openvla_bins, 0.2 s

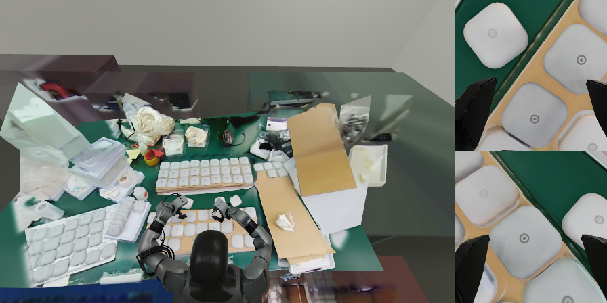R -58 346 993, -61 18 77, 56 -59 58, 76. L -260 344 984, 34 40 85, 61 60 -52, 77. Camera 1029, 1 -65 -76

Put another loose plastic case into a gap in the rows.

131 120 137 124 151 147 240 130 119 137 129 110 108 239
